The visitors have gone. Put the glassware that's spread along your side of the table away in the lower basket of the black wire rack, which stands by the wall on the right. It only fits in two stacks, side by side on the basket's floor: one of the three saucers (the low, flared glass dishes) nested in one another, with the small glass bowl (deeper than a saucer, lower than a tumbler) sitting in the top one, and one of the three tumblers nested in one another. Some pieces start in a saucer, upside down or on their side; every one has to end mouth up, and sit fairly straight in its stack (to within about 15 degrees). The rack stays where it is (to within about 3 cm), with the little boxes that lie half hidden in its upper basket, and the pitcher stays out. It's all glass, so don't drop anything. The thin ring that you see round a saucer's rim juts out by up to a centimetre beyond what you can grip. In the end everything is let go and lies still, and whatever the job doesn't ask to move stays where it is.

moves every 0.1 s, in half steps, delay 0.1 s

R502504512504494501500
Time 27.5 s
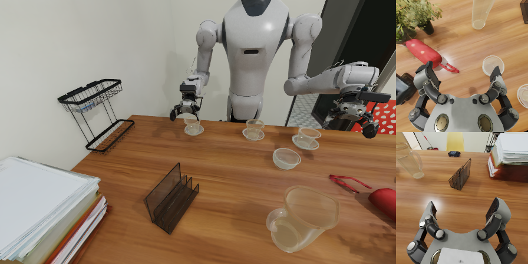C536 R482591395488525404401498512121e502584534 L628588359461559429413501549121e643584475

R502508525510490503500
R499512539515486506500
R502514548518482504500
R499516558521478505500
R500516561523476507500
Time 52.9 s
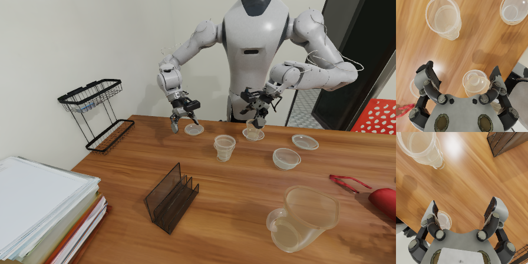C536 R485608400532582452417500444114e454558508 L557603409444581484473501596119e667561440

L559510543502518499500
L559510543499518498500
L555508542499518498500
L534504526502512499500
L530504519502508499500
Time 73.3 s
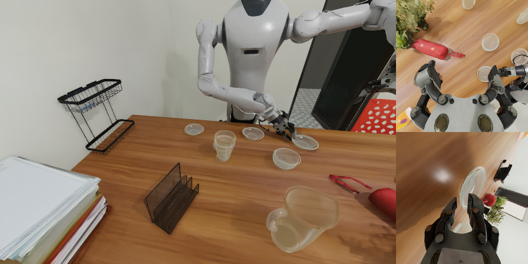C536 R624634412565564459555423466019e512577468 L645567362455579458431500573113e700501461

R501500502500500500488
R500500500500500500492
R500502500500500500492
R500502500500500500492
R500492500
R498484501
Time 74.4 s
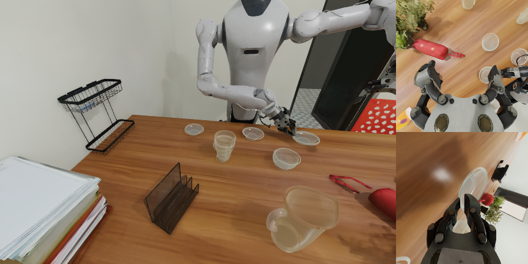C536 R625628413565565460555424466009e511576467 L645567362455579458431500573113e700501461

R501488496
R499496496
R501494497
R501494497
R501494497
R501496497
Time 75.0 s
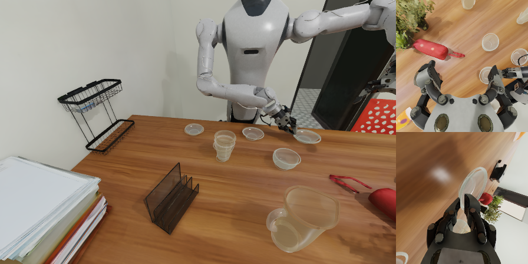C536 R625626412565564460555424466009e510576467 L645567362455579458431500573113e700501461

hold
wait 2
R482490496502504499492
R465480491502510499492
R447474487500514500492
R439472489502514499492
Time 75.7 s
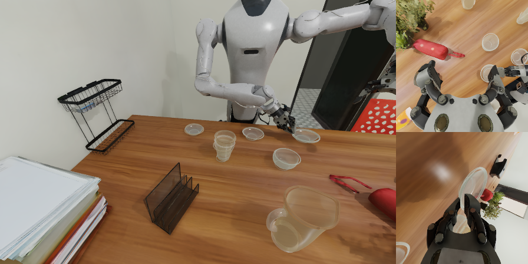C536 R620622410563564457553423464009e507576468 L645567362455579458431500573113e700501461

R451478492502512499492
R450478490501514502492
R444474492503514501492
R440470487502514499492e458494508
R436470486500516500492e456492507
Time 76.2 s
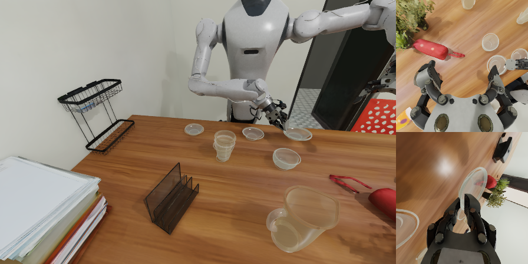C536 R608616408558565451549424457009e499578472 L645567362455579458431500573113e700501461

R435468484498516501492
R438470486500516500492
R437472488502516499492
R435470489502516499492e460488507
R437470488502516499492e458482500
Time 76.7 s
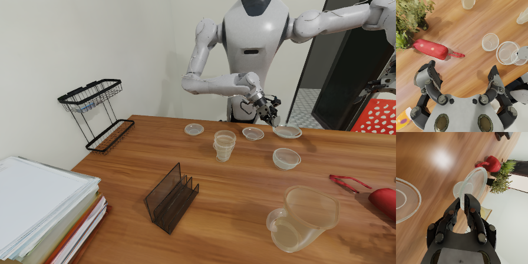C536 R592608404550565443542424450009e490577476 L645567362455579458431500573113e700501461

R435470484499516503492
R433470485498518501492
R435474489500516500492
R432480494502516499492e458478506
R430480493502518499492e454474503
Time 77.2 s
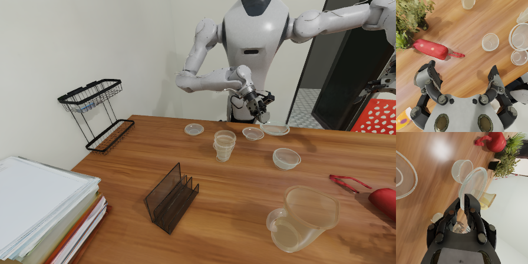C536 R574599400541565436532424443009e481574479 L645567362455579458431500573113e700501461

R428478489501518504492
R429480491501518502492
R428482495500518500492
R428488500500520500492e462478518
R428488500500520500492e461476516
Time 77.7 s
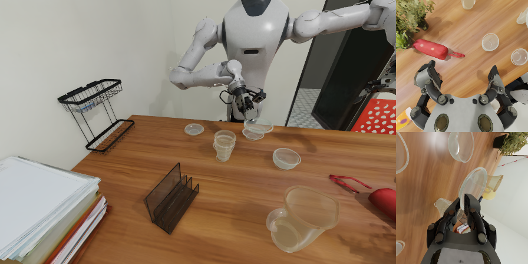C536 R556594398529566431522425438009e472569482 L645567362455579458431500573113e700501461

R425490498501518502492
R425490498501520502492
R427494502503520501492
R427498504503520501492
R425498503501520502492
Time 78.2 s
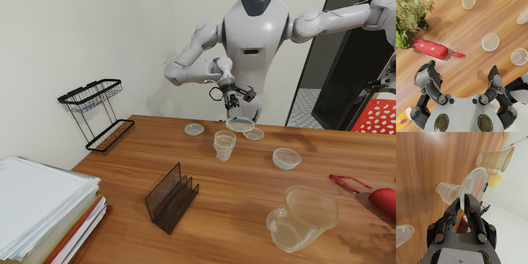C536 R538591398517566427511425435009e464565488 L645567362455579458431500573113e700501461

R426502507502520499492
R424504507502520499492
R425504509503520501492
R425504509503522501492
R425504509501522502492
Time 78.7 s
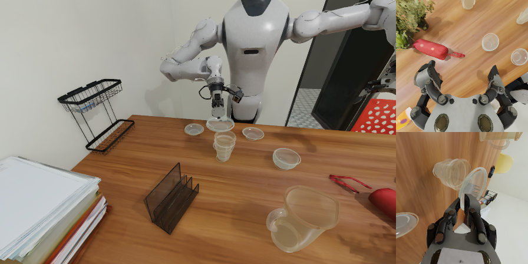C536 R519591399504567426498426433009e457560496 L645567362455579458431500573113e700501461

R425506511501520502492
R425508511503520501492
R424508512503520501492
R425506509503520501492
R424508512503520501492
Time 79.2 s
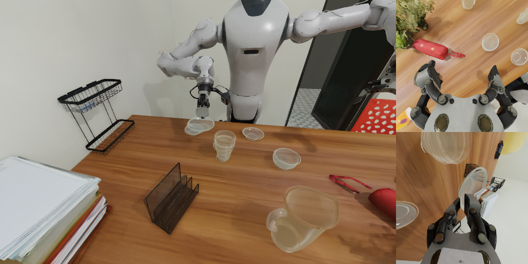C536 R501591401490567427486426434009e452555503 L645567362455579458431500573113e700501461

R422510512503520501492
R424512513503520503492
R425512515501520504492e489480529
R426512517503518501492
R426514517503518501492
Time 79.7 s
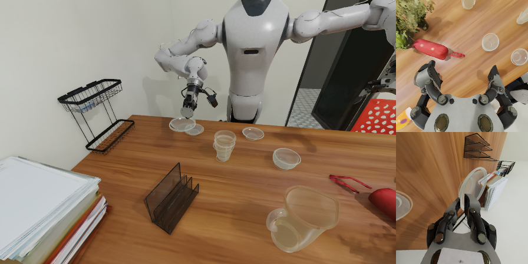C536 R483593404477568430474427437009e449548509 L645567362455579458431500573113e700501461

R424516518503518501492
R426518519503518501492
R424516520503518501492
R427518521503518501492
R426520524503518503492
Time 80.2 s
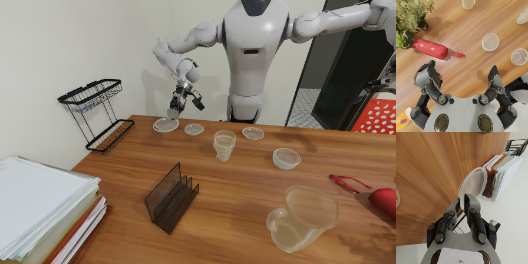C536 R465596408467569435464428441009e446541515 L645567362455579458431500573113e700501461

R430522524503516501492
R428522525503516501492
R426524525503516503492
R431524526503514501492
R431524528503514501492
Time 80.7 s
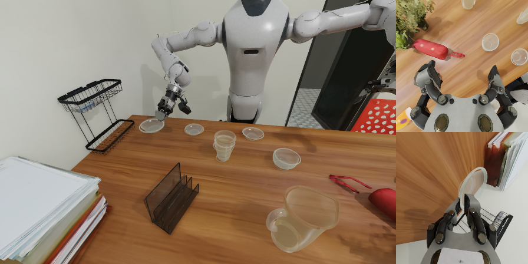C536 R448601413458569441456428446009e444534519 L645567362455579458431500573113e700501461

R428524529503516503492
R431526528503514501492
R434528529503514501492
R431530532503514501492
R433530532503514501492
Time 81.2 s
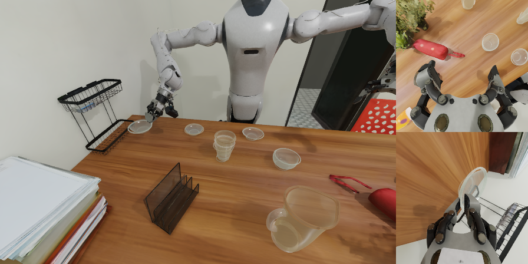C536 R433605418451569447450428452009e444529521 L645567362455579458431500573113e700501461

R431528532504514501492
R433528532504514501492
R433526532503514501492
R431528528503512501492
R429526527503510501492
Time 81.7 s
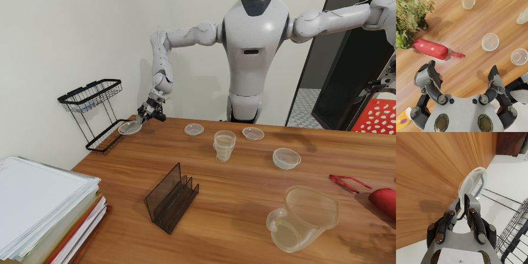C536 R415612425445570454444429458009e444528521 L645567362455579458431500573113e700501461

R433526525503510501492
R431524520503508501492
R429524514
R430518512500504500492
R458508506
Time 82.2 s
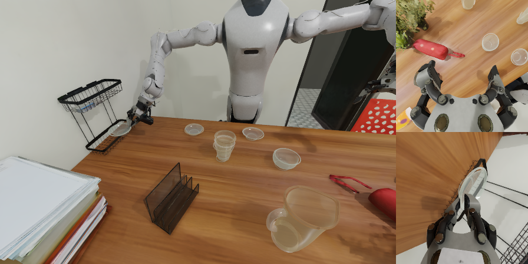C536 R398618429443570458442429461009e444530521 L645567362455579458431500573113e700501461

R463506504e504520501
R462508500e504522501
R459514510
R469514509
R477506502
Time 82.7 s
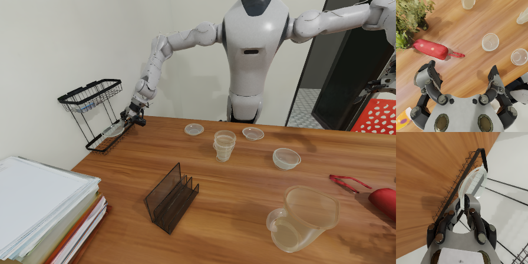C536 R389620430442570458442429461009e445534521 L645567362455579458431500573113e700501461

R480504503503498501492
R484504503
R483504506
R485506505500498500492
R485506505
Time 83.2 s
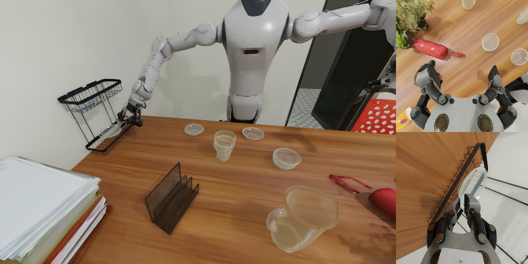C536 R385621430442570458442429460009e445535520 L645567362455579458431500573113e700501461

R484506508500498500492
R491506505
R494504506
R499504504
R499504504
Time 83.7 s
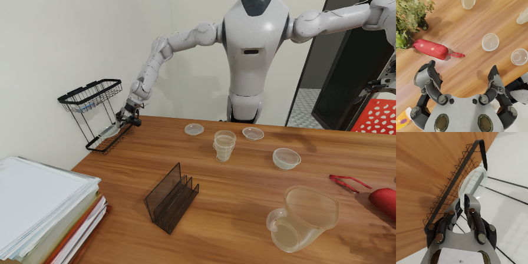C536 R382621431443570457443428460009e445535520 L645567362455579458431500573113e700501461

R499504504
R499504504
R499504503
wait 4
R496504501
R494508502
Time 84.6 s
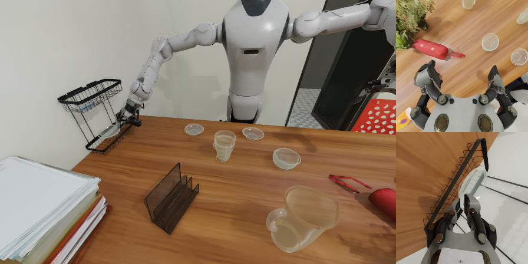C536 R382622431443570457443429460009e445536520 L645567362455579458431500573113e700501461

R492510501502500499492
R491510499
R493506498
R496508499501500497492
R494510500502498495492
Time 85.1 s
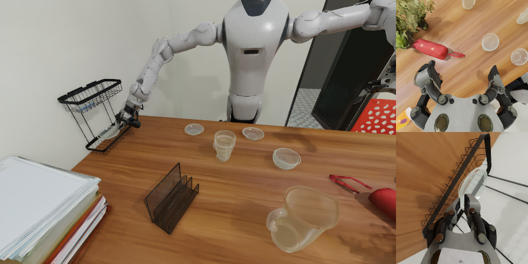C536 R380624432444571458442430459009e445538519 L645567362455579458431500573113e700501461

R493506498
R493508498501500497492
R497512499504500494492
R497510499
R496506495501500496492
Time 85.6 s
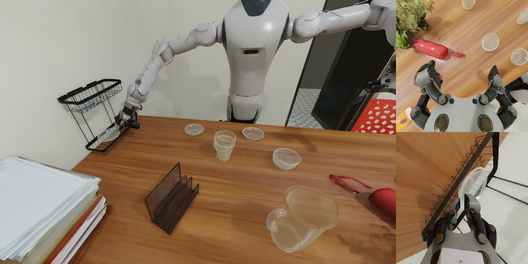C536 R379627432447574459440433456009e446540518 L645567362455579458431500573113e700501461

R499512496504498494492
R497508499
R499508496501500497492
R499510498
R499510498
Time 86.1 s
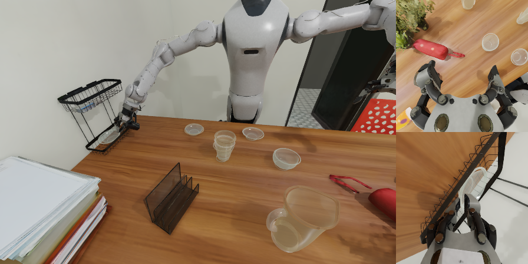C536 R379630432450577461438437453009e447542516 L645567362455579458431500573113e700501461

R499510498
R499504498
hold
hold
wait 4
R499498496499500498514
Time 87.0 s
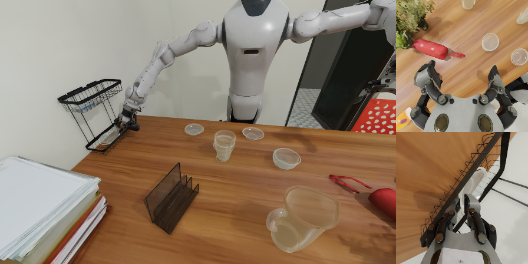C536 R378631432450577461438436454009e447544515 L645567362455579458431500573113e700501461

R496496495501500497508
R497496497499500498505
hold
R505490507
R513480513
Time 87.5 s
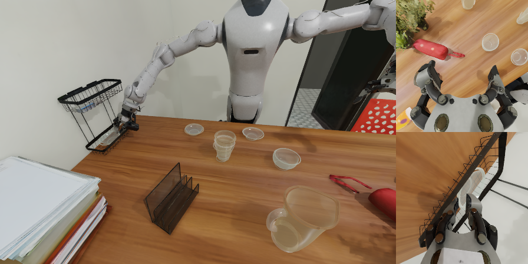C536 R379630431451578461437437454016e447543515 L645567362455579458431500573113e700501461

R517466519
R517458526
R521452529
R524448532
R537454527503492503508
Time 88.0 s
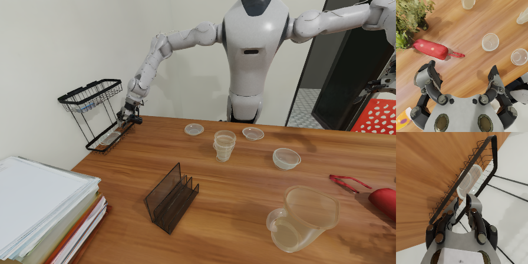C536 R385621435451578460436437455016e444530521 L645567362455579458431500573113e700501461

R547462526503486503508
R562486521503480501506
R564500514503476503500
R571508509503476501500
R570506507500476500500
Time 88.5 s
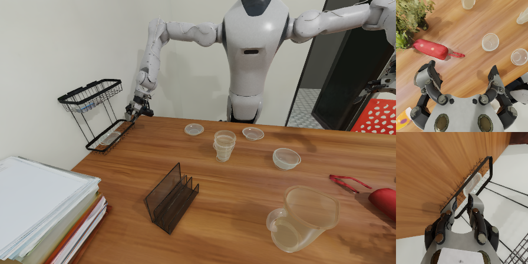C536 R400616438457577453445436447024e443513523 L645567362455579458431500573113e700501461

R570506506498474501500
R568508508501474502500
R570510507500476500500
R572508505500476500500
R571508503500476500500
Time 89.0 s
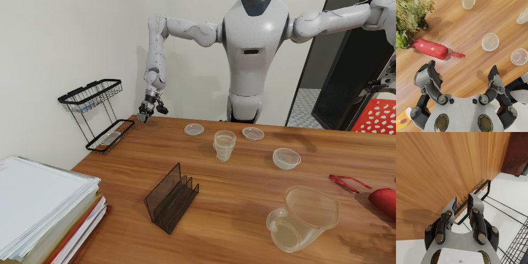C536 R419617438469576442458435437024e444507522 L645567362455579458431500573113e700501461

R570506501498476501500
R570506501498476501500
R570508501500478500500
R571508499500478500500
R571508499497478499500
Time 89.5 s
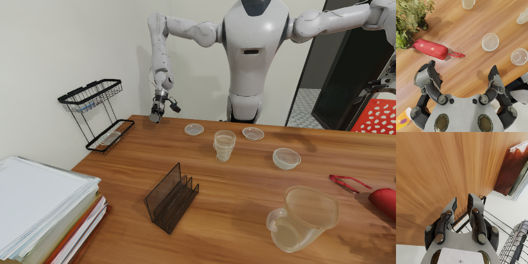C536 R437619437482574436472433431024e444506522 L645567362455579458431500573113e700501461

R573506496497478499500
R573508498500478500500
R572506494500480500500
R571504492497480499500
R573504490497478499500
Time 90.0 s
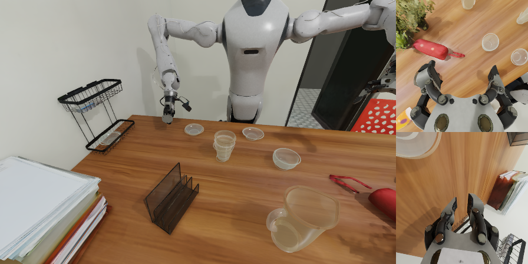C536 R456620436495573432486432428024e443509522 L645567362455579458431500573113e700501461

R573506492497480499500
R573504490497480499500
R573504492497480499500
R570502488497480499500
R573504490498478501500
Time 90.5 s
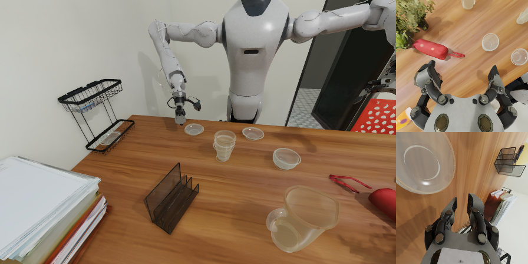C536 R475621433509572431500430428024e443516523 L645567362455579458431500573113e700501461

R573504490497478499500
R573504492497478499500
R572502494496476499500
R573502492495476498500
R571502492497476499500
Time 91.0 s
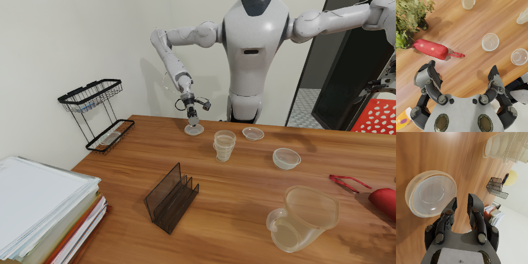C536 R494622432524570433515429431024e444527524 L645567362455579458431500573113e700501461

R571502492496476499500
R571500492496474499500
R573504496497474499500
R571504497496472499500e519556506
R571506499496472499500e520556504
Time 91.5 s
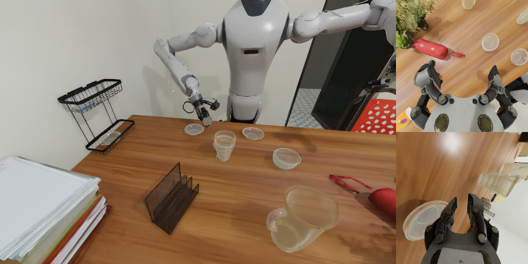C536 R511623431538569438530428438024e446537524 L645567362455579458431500573113e700501461

R568508500497474499500
R570506501497472499500
R570504499496470499500
R570506501496468499500
R568506502496468499500
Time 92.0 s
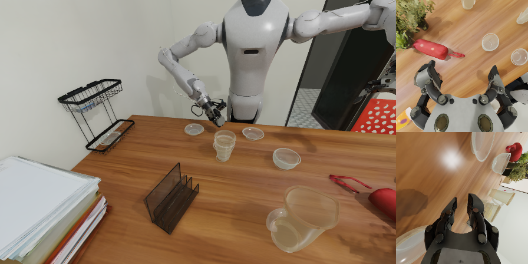C536 R530624433554567449545426450024e451550523 L645567362455579458431500573113e700501461

R566506502496470499500
R540504499497484499500
R534504499497486499500
R535506503498482501500
R536504500498484501500
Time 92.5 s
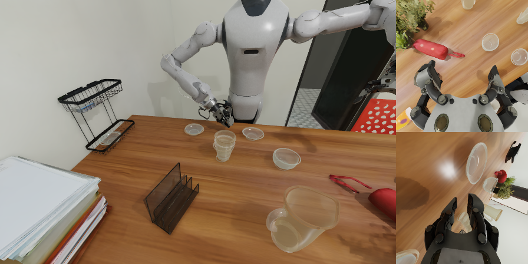C536 R545625434566565462555424465024e455559517 L645567362455579458431500573113e700501461

R525504498498488501500
R519504500498490501500
R515504499498492501500
R515504499498492501500
R513504500498492501500
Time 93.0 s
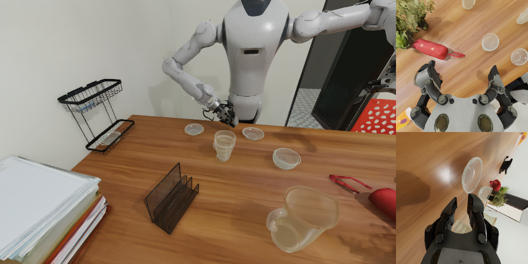C536 R552626435570564468558423472024e458562512 L645567362455579458431500573113e700501461

R513504500500494500500e497498478
R511504501501494502500e496496476
R506504498499494503500
R501502497
hold
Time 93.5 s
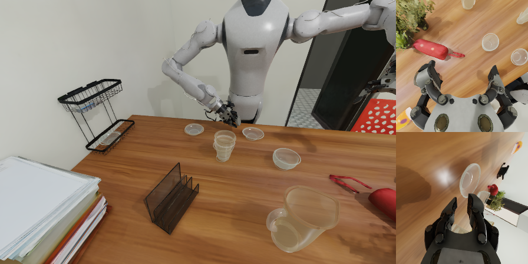C536 R555626435572564472559423476024e458563508 L645567362455579458431500573113e700501461

R497504499
R497504499
R497504499
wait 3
R506508500
R517514500
R527520499
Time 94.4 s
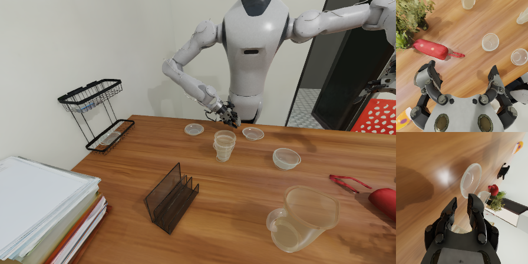C536 R556627435571564472560424476024e459564508 L645567362455579458431500573113e700501461

R531526498
R530526494e516514473
R529524492e513510470
R520516491
R515510495
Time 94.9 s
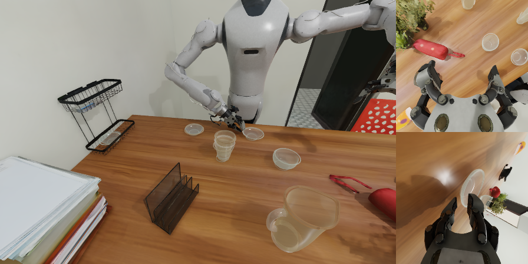C536 R563633434571564472560424476024e462568503 L645567362455579458431500573113e700501461

R507506495500500500476
R503502497500500500476
R502500499500500500488
R500500500500500500495
R500500500500500500495
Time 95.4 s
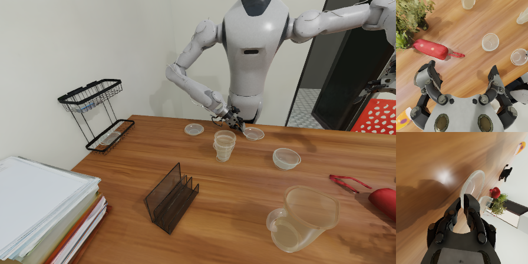C536 R564634433571564472560423476006e463569502 L645567362455579458431500573113e700501461

R500500500500500500495
R500492500
R500484500
R500472500e484484491
R499464496e483480487
R499464498
R499464498
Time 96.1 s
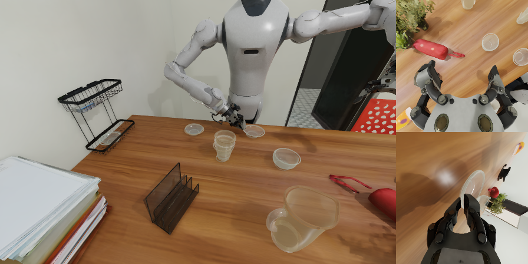C536 R564629433571565472560424476006e462566501 L645567362455579458431500573113e700501461

R501476497
R498488494
R499496496
R499496498
R501496497
R501496497
R499496498
hold
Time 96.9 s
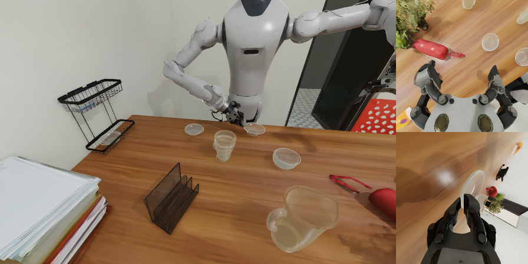C536 R564626433571565472560424476006e460565501 L645567362455579458431500573113e700501461

hold
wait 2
R490500497500508500495
R482498496500516500495
R470502500500524500495
R461502499502530499495
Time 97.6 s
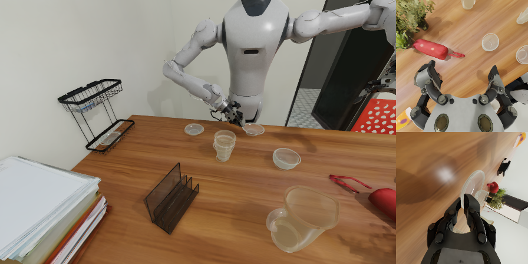C536 R561625431569564466558423472006e460565504 L645567362455579458431500573113e700501461

R453502499503536501495
R451502498503538501495
R452502502502538499495
R449502501502538499495
R450502502502538499495
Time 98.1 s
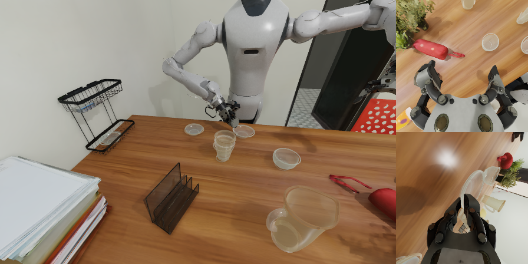C536 R549624429553564444545423454006e458562514 L645567362455579458431500573113e700501461

R449500501500540500495
R448500501502540499495
R448500501502538499495
R444500498503538501495
R442500499502538499495
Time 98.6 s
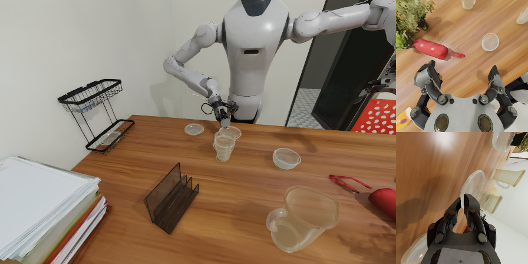C536 R534623427529564429525423441006e458561522 L645567362455579458431500573113e700501461

R442496497500538500495
R439498500502538499495
R438496498501538497495
R434496498500538500495
R432496500500536500495
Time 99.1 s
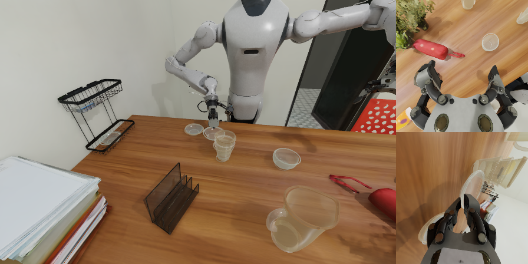C536 R517622425502564423503423436006e460562527 L645567362455579458431500573113e700501461

R432496500500536500495
R430494499500534500495e512506517
R432494500500530500495
R429494501500528500495
R429494501500526500495
